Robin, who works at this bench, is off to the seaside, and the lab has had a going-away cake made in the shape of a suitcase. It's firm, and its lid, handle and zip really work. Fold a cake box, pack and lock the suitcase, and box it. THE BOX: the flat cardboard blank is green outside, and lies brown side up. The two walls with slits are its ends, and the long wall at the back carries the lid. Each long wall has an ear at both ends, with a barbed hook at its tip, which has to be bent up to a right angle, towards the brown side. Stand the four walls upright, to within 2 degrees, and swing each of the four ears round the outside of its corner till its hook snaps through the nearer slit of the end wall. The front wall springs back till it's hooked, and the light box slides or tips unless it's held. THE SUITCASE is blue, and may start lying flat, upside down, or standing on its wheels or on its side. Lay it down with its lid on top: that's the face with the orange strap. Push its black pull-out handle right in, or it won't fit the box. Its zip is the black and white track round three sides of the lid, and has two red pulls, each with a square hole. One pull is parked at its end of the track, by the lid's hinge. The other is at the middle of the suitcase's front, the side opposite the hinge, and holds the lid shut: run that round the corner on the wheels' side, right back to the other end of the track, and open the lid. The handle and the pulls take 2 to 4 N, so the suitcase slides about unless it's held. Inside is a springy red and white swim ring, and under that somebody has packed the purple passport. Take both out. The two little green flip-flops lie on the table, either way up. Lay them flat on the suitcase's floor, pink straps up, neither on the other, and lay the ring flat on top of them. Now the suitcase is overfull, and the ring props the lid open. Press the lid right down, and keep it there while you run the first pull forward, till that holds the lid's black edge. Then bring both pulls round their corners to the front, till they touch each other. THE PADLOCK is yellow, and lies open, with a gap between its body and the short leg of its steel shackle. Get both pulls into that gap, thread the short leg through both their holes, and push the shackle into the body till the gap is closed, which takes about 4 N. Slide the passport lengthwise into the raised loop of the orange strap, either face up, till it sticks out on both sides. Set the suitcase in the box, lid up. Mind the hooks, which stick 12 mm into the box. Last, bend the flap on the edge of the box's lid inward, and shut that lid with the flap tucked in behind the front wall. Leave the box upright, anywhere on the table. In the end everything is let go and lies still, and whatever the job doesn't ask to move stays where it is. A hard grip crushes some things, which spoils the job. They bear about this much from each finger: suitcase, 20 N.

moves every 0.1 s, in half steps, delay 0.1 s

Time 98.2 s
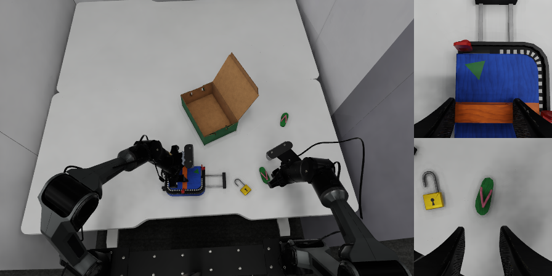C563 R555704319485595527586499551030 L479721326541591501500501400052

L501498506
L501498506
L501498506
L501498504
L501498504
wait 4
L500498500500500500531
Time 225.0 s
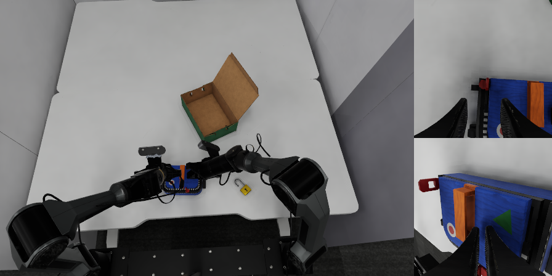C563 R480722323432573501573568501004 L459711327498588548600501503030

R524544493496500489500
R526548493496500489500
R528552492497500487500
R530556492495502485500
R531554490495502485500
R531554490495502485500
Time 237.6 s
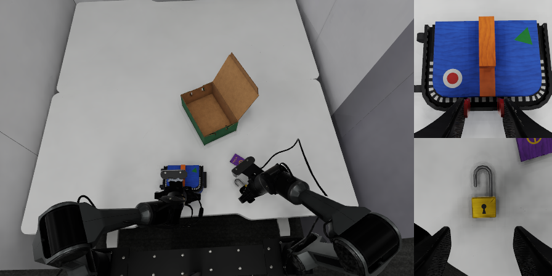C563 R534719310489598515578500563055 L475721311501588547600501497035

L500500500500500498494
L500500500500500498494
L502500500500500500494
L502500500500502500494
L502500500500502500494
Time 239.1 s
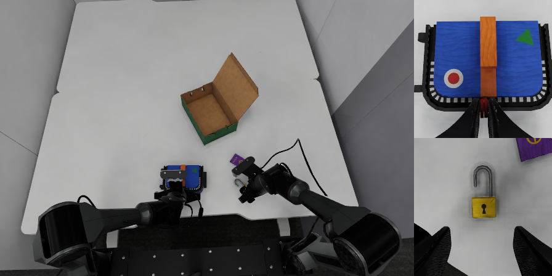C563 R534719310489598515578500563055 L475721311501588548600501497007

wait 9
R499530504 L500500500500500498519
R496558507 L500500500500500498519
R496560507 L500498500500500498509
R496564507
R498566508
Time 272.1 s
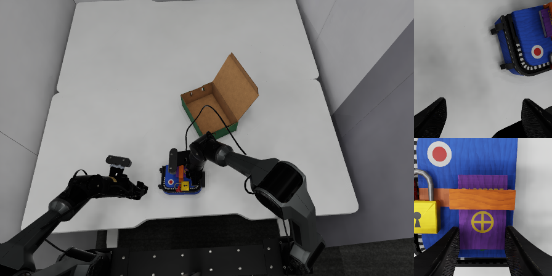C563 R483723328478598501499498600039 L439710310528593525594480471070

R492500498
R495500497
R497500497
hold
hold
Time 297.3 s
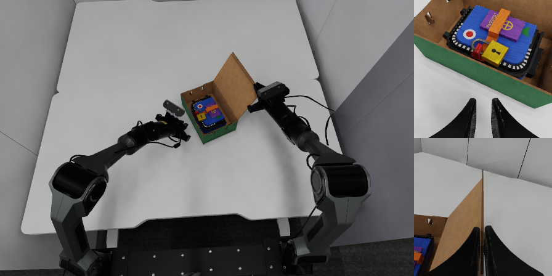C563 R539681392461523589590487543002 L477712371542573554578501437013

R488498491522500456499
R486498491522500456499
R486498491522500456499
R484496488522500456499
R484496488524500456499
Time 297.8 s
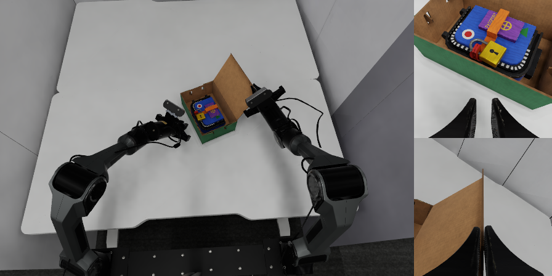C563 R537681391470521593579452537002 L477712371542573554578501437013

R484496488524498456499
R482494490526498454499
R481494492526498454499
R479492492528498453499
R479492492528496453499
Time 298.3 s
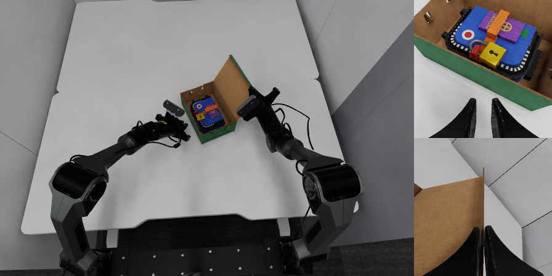C563 R536682390476518595563429529002 L477712371542573554578501437013

R479492492528496453499
R481494492528496453499
R481494492528498453499
R481494492528498453499
R479492492528498453499
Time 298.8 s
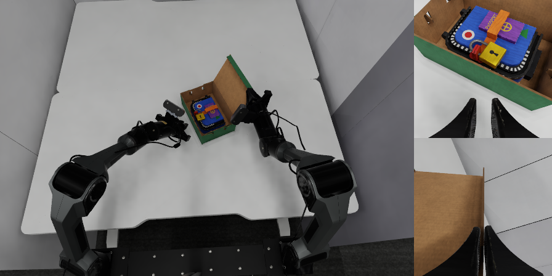C563 R534682389480510597535408517002 L477712371542573554578501437013

R481494492528498453499
R481494492528496453499
R481494492528496453499
R479494492528496453499
R480492490528496453499
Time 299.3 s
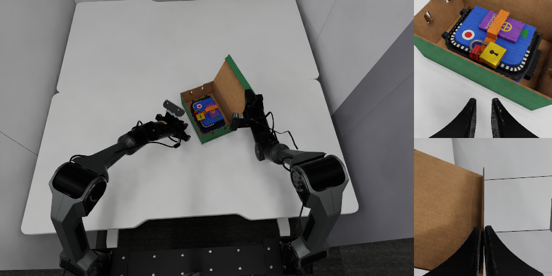C563 R533683389482503598507400504002 L477712371542573554578501437013

R480494490528496453499
R482492490521496468499
R483490492514496483499
R489492494510496490521
R493494494508498493521
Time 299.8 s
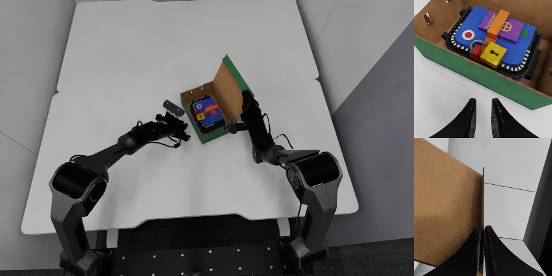C563 R531683388481496598484402493002 L477712371542573554578501437013

R493494494507498495514
R495492495506498499500
R497492497506498499500
R497490497
R498490500
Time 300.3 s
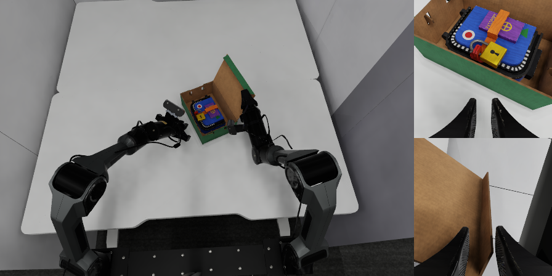C563 R530683388480495598480402491022 L477712371542573554578501437013

R500494500
R500496500
R504494480496500511500
R507494465489500522500
R509490459488500528500
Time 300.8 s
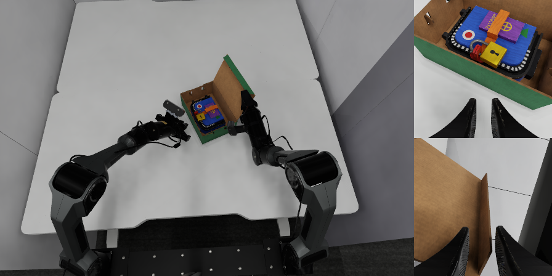C563 R530683386479495598481402491022 L477712371542573554578501437013

R506486473493500523500
R507488477494502519500
R507490477492502517500
R507490477492502517500
R506492481492500517500
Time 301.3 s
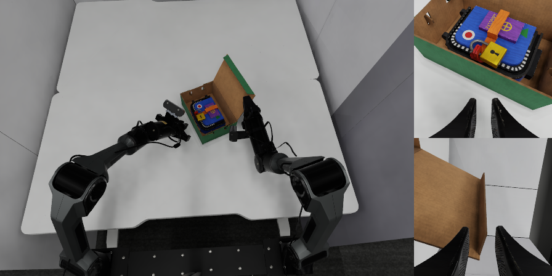C563 R531682380479497598493400496022 L477712371542573554578501437013

R506494483492500517500
R506494483493500515500
R506496481493502515500
R505496485494502511500
R504496493494502509500
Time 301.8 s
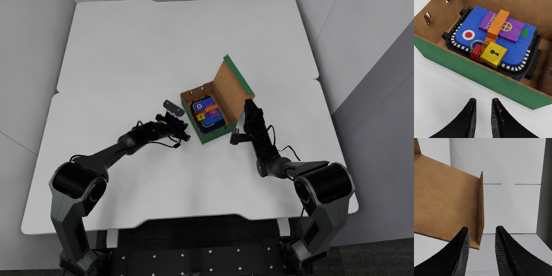C563 R532682376479499598501400499022 L477712371542573554578501437013

R503496497497502505500
R502498498497500505500
hold
R502496498
hold
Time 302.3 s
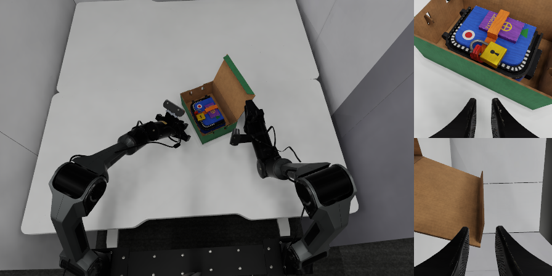C563 R532681375479500598504400500022 L477712371542573554578501437013

hold
hold
hold
hold
R508504502493502515500 L509512506500502500500
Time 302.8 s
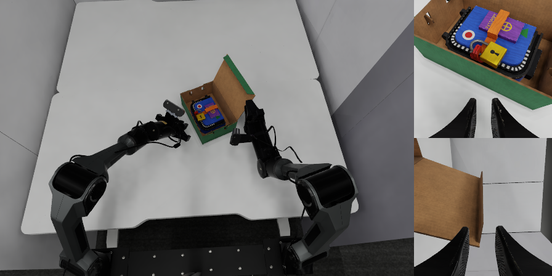C563 R532681375479500598505400501022 L477712371542573554578501437013

R514510503486504530500 L516526510500504500500
R518512504481506539500 L522536513500506500500
R521514507479506542500 L524540513
R525514507478506544500 L524530513498504498500
R525512507480506545500 L522520511
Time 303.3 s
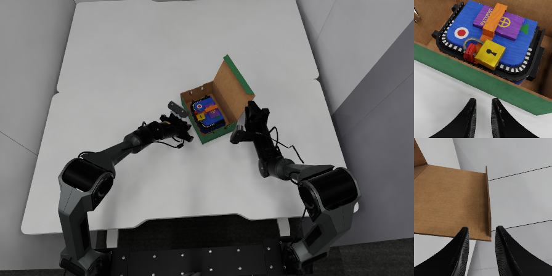C563 R533683375480505598523403510022 L480717373543573552576502435013

R523510509480506545500 L521510508
R519510508481506543500 L519508506
R517508508481504543500 L514506503
R516506510483504543500 L506504501
R516504512482504545484 L504502499
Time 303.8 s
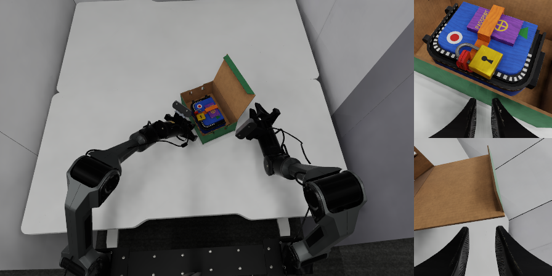C563 R538688375483516597553419523022 L483720375545573552575501434013

R516502512482504545484 L504502499
R516502512483504543494 L504502499
R516502510483504543500 L504502499
R516504510483504543500 L503500497
R516504512483504543500
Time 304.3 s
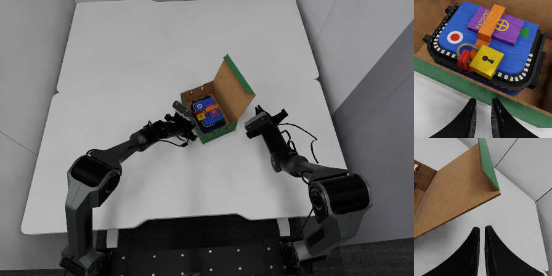C563 R542691376481525595579447530003 L483720375544573552575501434013

R516504512483504543500
R516502512483504543500
R516504510483504543500
R516504510483504543500
R513504515484502537500
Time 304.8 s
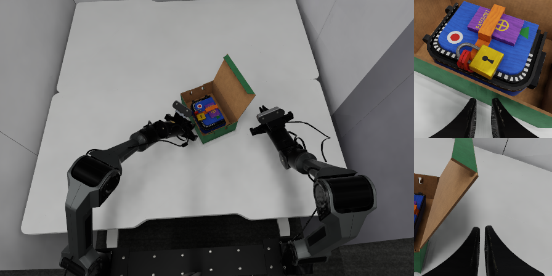C563 R545693377476532592593480531003 L483720375544573552575501434013

R508504520485502534500
R493502535492500521500
R479504549496500509500
R481506539
R478504536
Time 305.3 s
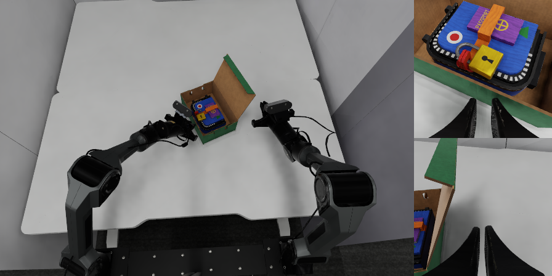C563 R545692382472533590595500530003 L484720375545573552575501434013

R478504536
R478504538
R484504529
R484504525
R487504524
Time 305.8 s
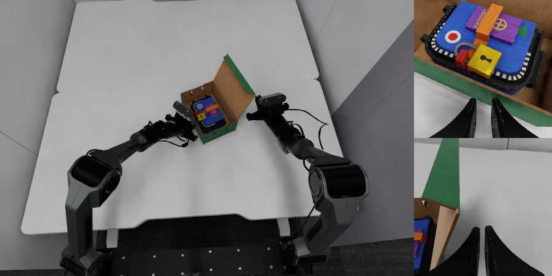C563 R542692387472533590596501530003 L484720375545573552575501434013

R485504521
R485504521
R485504521
R485504521
R488504518
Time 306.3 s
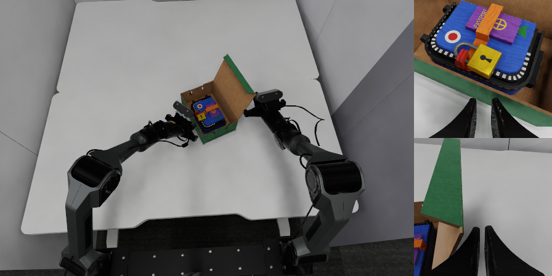C563 R540692390472533590596501529003 L484720375545573552575501434013

R489504512
R490502508
R490502508
R490502508
R490502508
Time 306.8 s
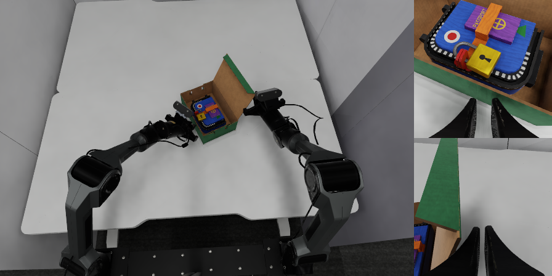C563 R539692392472534590596501529003 L484720375545573552575501434013

R491502504
R493500503
R496500501
hold
hold
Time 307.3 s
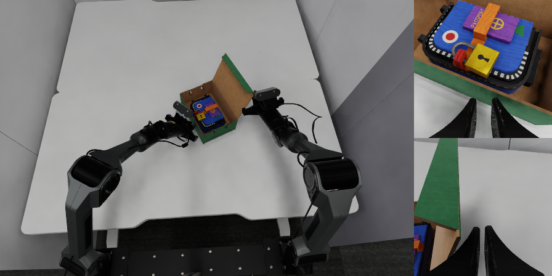C563 R538693392472534590595500530003 L484720375545573552575501434013

R477490491
R457480483498498500500
R440474473496496499500
R438470466496496499500
R438472464496496499500
R438478464497496497500
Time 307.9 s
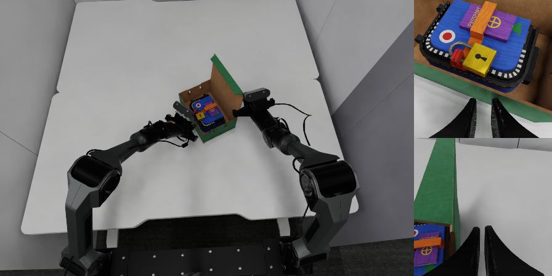C563 R528690389470536588595500532003 L484720375545573552575501434013

R437488462495496497500
R437496462495496497500
R437506462494496499500
R435514462494496499500
R437524462492496498500
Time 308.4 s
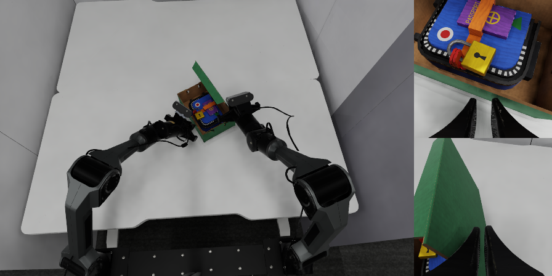C563 R515690383469539586594499535003 L483721375544573552575501434013

R438536462492494498500 L504500501
R444550466490494498500 L504498501
R447560468491494496500
R455570472491494496500
R460576475491494496500
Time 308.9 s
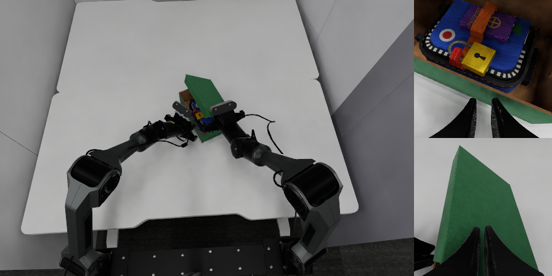C563 R502696377466543584592500538003 L483721375544573552575501434013

R472572478493496496500
R479566481493496496500
R487558483492498498500
R493556484490498498500
R495554485491496496500
